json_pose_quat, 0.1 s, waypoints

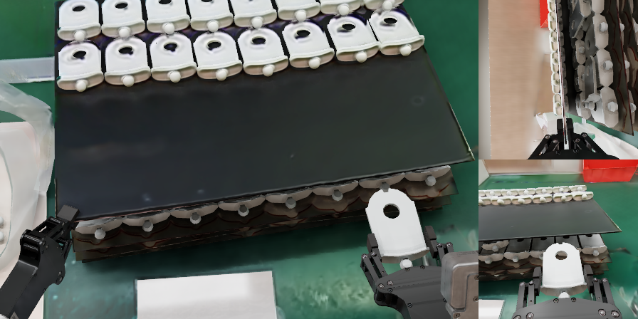R 342 -163 158, 94 3 -33, 3 -100 0, 56. L 420 201 140, 86 -47 -17, -20 0 -98, 4. Camera 118 40 905, 42 -5 -91, -11 -99 0
{"right": {"position": [0.342, -0.163, 0.158], "rotation": [0.009, -0.817, -0.015, -0.577], "gripper": 0.056}, "left": {"position": [0.420, 0.201, 0.140], "rotation": [0.301, -0.423, 0.638, -0.569], "gripper": 0.004}}

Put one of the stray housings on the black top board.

{"right": {"position": [0.371, -0.164, 0.177], "rotation": [0.013, -0.830, -0.009, -0.557], "gripper": 0.040}, "left": {"rotation": [0.301, -0.422, 0.638, -0.570], "gripper": 0.000}}
